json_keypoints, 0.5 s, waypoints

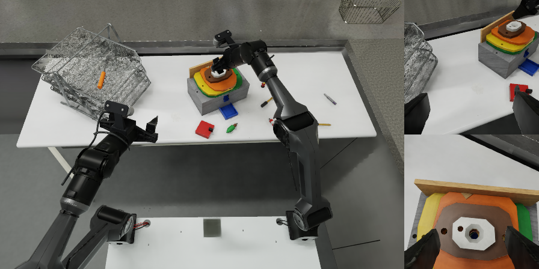R 546 -53 209, 54 34 -77, 53 -85 0, 63. L 251 207 293, 84 -27 -46, -32 -95 -2, 84. Camera -141 47 895, 49 -2 -87, -3 -100 1
{"right": {"points": [481.2, -93.5, 300.8, 524.0, -17.6, 208.5, 568.3, -87.6, 208.6]}, "left": {"points": [150.2, 239.0, 349.0, 235.2, 157.5, 292.2, 267.8, 255.9, 294.5]}}

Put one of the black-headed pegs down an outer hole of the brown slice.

{"right": {"points": [466.2, -111.4, 302.5, 509.9, -39.8, 208.4, 544.0, -109.8, 203.2]}, "left": {"points": [150.2, 239.0, 349.0, 235.2, 157.6, 292.1, 267.8, 255.8, 294.5]}}
